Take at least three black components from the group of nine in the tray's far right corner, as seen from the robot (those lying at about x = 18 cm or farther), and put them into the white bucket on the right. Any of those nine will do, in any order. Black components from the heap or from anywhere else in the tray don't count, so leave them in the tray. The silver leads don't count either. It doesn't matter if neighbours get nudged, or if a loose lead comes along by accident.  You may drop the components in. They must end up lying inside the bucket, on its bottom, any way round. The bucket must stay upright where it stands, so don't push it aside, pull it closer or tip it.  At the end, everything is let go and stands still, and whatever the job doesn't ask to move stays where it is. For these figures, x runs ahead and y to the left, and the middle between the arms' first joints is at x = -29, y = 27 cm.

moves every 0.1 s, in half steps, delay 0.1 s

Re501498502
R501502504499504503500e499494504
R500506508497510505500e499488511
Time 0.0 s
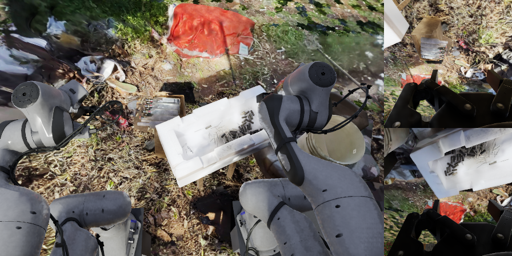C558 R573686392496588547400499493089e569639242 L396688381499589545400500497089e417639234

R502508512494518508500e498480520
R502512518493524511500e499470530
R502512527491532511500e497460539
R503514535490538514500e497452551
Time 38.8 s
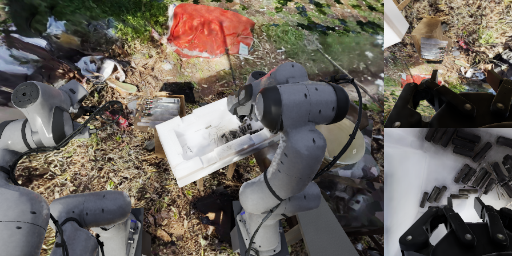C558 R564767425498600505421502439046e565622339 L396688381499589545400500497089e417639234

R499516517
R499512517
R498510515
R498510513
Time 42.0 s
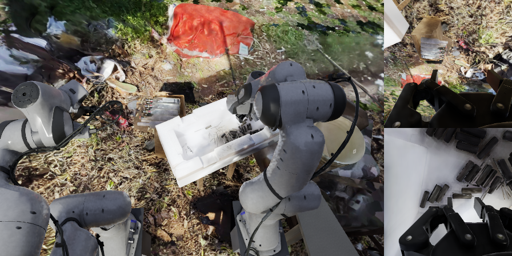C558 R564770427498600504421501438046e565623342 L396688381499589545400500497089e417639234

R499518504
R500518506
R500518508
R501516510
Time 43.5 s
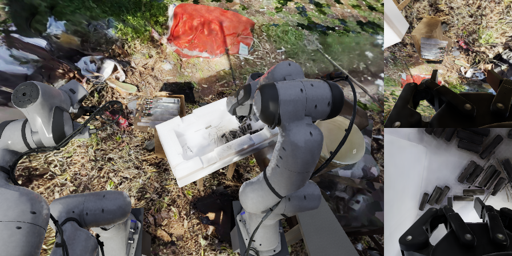C558 R564772428498600505421501439046e565624344 L396688381499589545400500497089e417639234

hold
hold
hold
R499500498500500500460
R499500498500500500460
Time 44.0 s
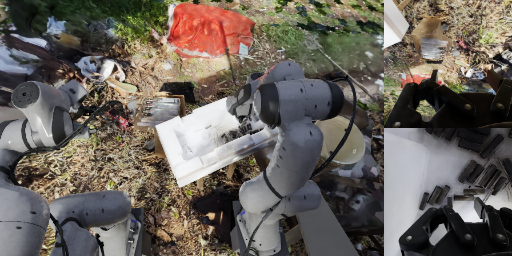C558 R564772428498600505421501439045e565625344 L396688381499589545400500497089e417639234

R499500498500500500460
R501502496499500498464
R501502496499500498464
R501502496499500498464
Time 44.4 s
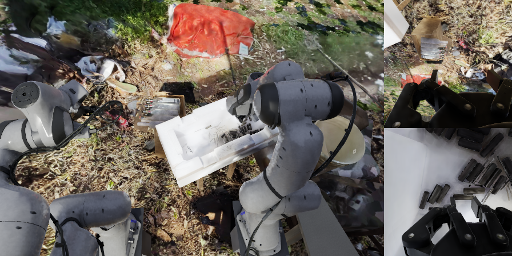C558 R564772428498600505421501439036e565624344 L396688381499589545400500497089e417639234

R501502496
R501502496
R501502496
R501502496
R501502496
R501482496e499492484
R502432493e502470445
R503366484e504448392
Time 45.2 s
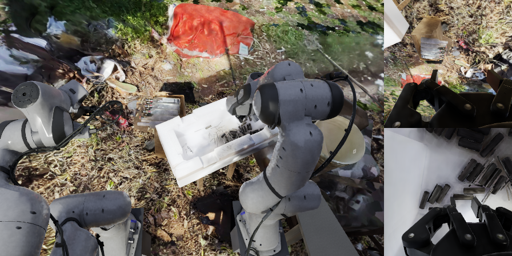C558 R564772428498600505421502438036e565623341 L396688381499589545400500497089e417639234

R506304471e503432337
R508274460e504430308
R511298455e505444322
R511364457e503464371
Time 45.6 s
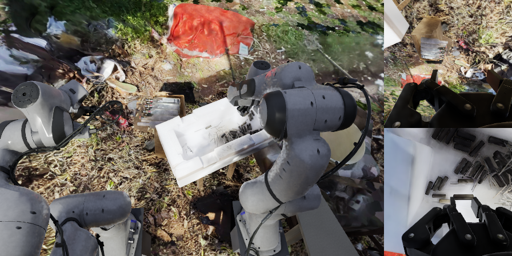C558 R563752427497600505422501437036e565618330 L396688381499589545400500497089e417639234

R511428463
R510474472
R509492481
R508492487
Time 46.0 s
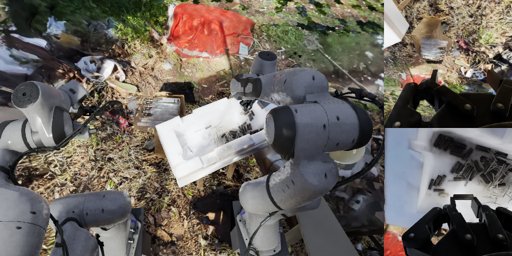C558 R564740423497600506422501437036e566615317 L396688381499589545400500497089e417639234

R508488491
R506486494
R505486494
R503486497
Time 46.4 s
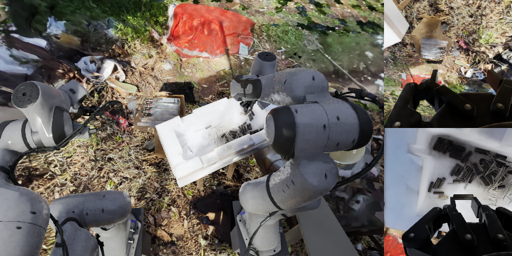C558 R564740422498600505421502438036e566614317 L396688381499589545400500497089e417639234

R503490497
R502494499
hold
hold
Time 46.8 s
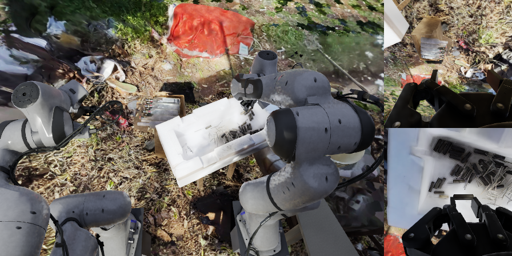C558 R565738422499600505421502439036e566614315 L396688381499589545400500497089e417639234

R502506499
R500506500
R500504500
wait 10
R525500513501504502490e504502511
R595498535499516504490e515506535
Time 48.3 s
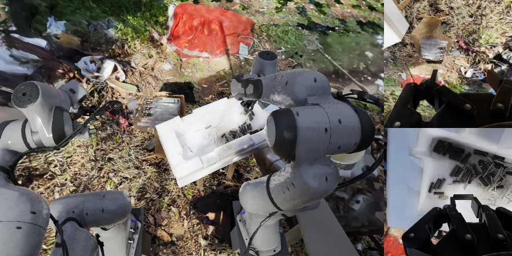C558 R565738422499600505421502439036e566614316 L396688381499589545400500497089e417639234

R703498558499532504490e533516565
R820498565498548507490e560526597
R767502550495538506490e550526587
R819506521494542508490e569536598
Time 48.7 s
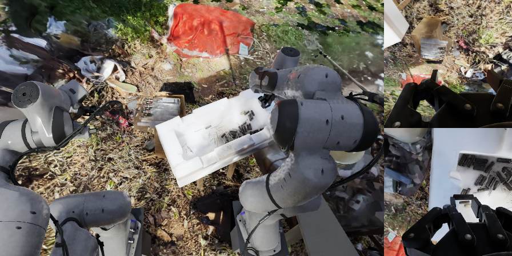C558 R594737426500600506412502453036e570616321 L396688381499589545400500497089e417639234

R700508515496528508490e551530574
R760506485498534507490e568540577
R798504446497538503490e584546572
R735500453497528503490e566538557
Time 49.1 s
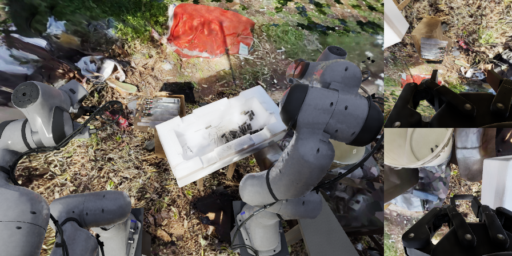C558 R641739423501600504404502473036e581620331 L396688381499589545400500497089e417639234

R729500434497526503490e571542551
R658500455499518504490e552534540
R591500484499510504490e534526533
R542498506501504504490
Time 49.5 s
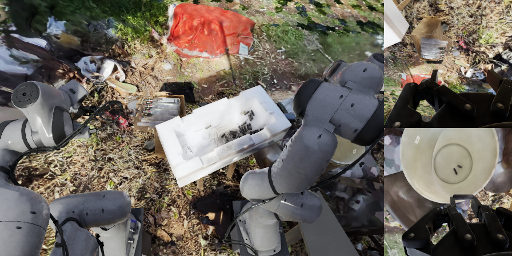C558 R671739411503600502401503485036e589624335 L396688381499589545400500497089e417639234

R507498521
R491496526502498506490
R490494522502498508490
R490492520504500507490
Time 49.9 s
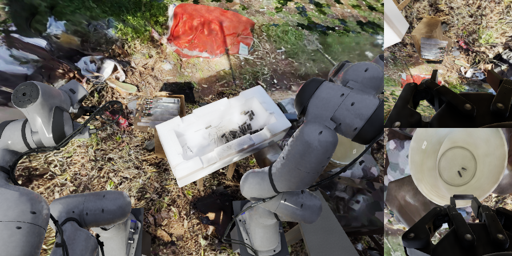C558 R674740410502600501401503487036e591625337 L396688381499589545400500497089e417639234

R495494516
R499496509
hold
hold
